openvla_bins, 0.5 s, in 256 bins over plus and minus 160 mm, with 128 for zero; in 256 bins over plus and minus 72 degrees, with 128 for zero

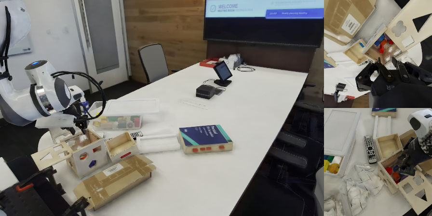R -362 104 848, 9 71 70, -100 5 8, 47. Camera 643, -3 -89 -45

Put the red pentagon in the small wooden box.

128 127 128 128 129 128 135
